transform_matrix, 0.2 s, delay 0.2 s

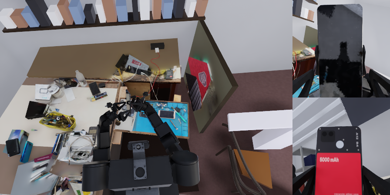R 454 59 348, -6 74 67, 87 37 -34, 76. L 431 78 317, 45 -88 15, -86 -38 33, 96. Camera -116 -31 1218, 56 -3 -83, -8 -100 -2
right matrix: 0.498 0.865 -0.061 0.454 -0.557 0.373 0.742 0.059 0.665 -0.335 0.667 0.348; gripper: 0.076
left matrix: 0.231 -0.864 0.447 0.431 0.275 -0.383 -0.882 0.078 0.933 0.327 0.149 0.317; gripper: 0.096

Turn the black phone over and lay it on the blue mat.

right matrix: 0.490 0.869 -0.069 0.459 -0.542 0.366 0.756 0.036 0.682 -0.333 0.651 0.340; gripper: 0.062
left matrix: 0.224 -0.854 0.470 0.420 0.283 -0.405 -0.870 0.098 0.933 0.328 0.151 0.314
